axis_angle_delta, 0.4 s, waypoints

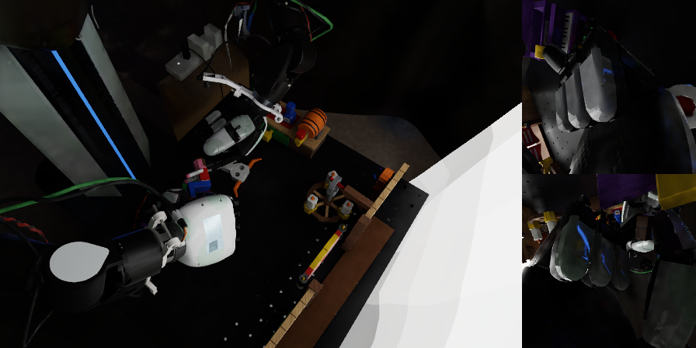R 386 -82 126, -69 65 -31, -72 -62 32, 9, tips 39 88 67, 39 54 72, 24 75 5, 40 72 -8, 55 71 -20. L 356 -8 122, 24 -96 17, -25 -23 -94, 42, tips 16 -106 82, 17 -38 84, 14 -73 18, 31 -74 7, 48 -74 -3. Camera 628 -214 665, -28 38 -88, 80 59 0

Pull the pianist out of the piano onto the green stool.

right position: 0.0 0.0 0.0; rotation: -0.24 -0.96 0.13 0.1; gripper: 0.0; thumb: 0.0 0.0 0.0; index: 0.0 -0.1 0.0
left position: 1.7 -3.4 0.7; rotation: 0.06 -0.24 0.97 1.0; gripper: 4.7; thumb: 0.0 0.1 0.0; index: 0.0 -0.1 0.0; middle: 0.0 0.0 0.0
